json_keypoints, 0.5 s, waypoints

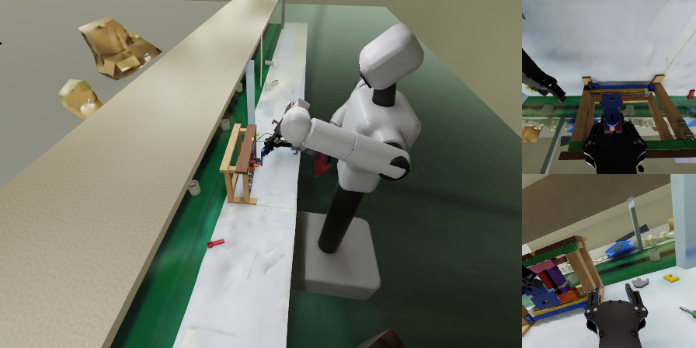R 426 -253 94, 100 4 3, 4 -94 -34, 59. L 417 -84 166, 50 1 -87, -4 100 -1, 32. Camera 303 798 906, 10 -70 -71, -99 -15 0
{"right": {"points": [306.6, -257.7, 90.5, 424.7, -216.1, 107.6, 428.2, -290.7, 80.6]}, "left": {"points": [357.2, -85.1, 270.2, 415.8, -57.8, 165.9, 417.9, -109.7, 166.4]}}

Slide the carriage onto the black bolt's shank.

{"right": {"points": [306.6, -257.7, 90.4, 424.6, -215.9, 107.6, 428.2, -290.7, 80.6]}, "left": {"points": [364.3, -85.1, 271.1, 424.3, -73.5, 167.4, 425.2, -93.5, 167.6]}}
